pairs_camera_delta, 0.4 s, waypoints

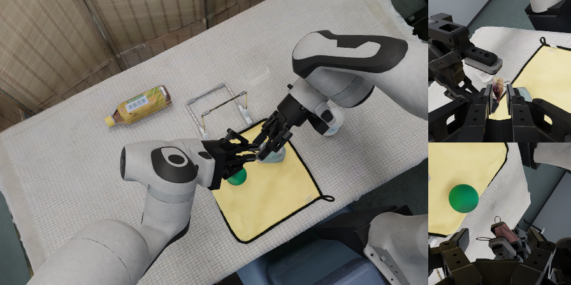R 115 16 877, -61 72 33, -1 42 -91, 72. L 95 26 875, 86 -5 51, -16 92 36, 17. Camera 1018, 0 -26 -97

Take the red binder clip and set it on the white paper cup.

R: position x=+1 y=+0 z=-2 rotation rx=+0.0 ry=+0.0 rz=+0.1 grip=-1 | L: position x=+0 y=+0 z=+0 rotation rx=+0.0 ry=-0.1 rz=+0.1 grip=-17
